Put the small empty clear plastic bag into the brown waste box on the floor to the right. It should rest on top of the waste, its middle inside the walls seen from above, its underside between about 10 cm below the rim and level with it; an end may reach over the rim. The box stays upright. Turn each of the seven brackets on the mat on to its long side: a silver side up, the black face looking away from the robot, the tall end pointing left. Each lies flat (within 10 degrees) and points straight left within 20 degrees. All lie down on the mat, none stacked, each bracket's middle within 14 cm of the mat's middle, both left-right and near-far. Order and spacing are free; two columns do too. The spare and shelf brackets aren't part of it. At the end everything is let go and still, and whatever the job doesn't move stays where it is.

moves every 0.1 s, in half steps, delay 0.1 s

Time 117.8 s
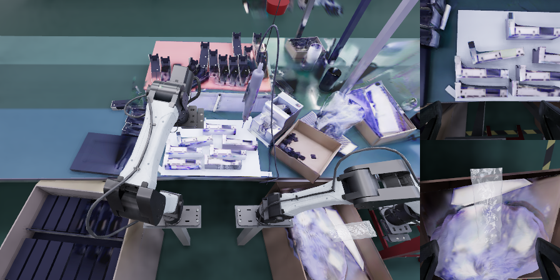C557 R661712294512599501508500400098 L479650362502593538600498500097

L498512526504500505500
L498512526504500505500
L498512526504500505500
L498512523
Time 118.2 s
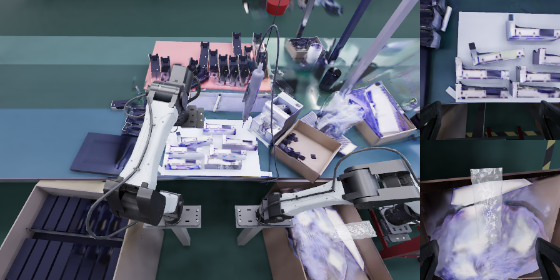C557 R661712294512599501508500400098 L479650363501592539600499500097

L500510517
L500506510
L499502504
hold
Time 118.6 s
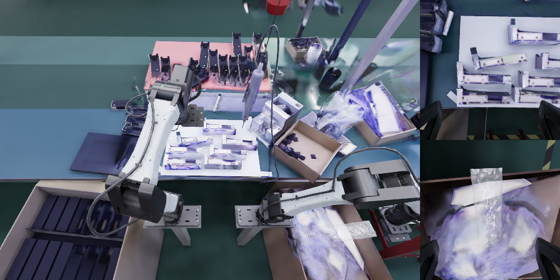C557 R661712294512599501508500400098 L479651366499592540600500500097

hold
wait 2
L496500502503490500495
L492500507506478499495
L484504521508464499500
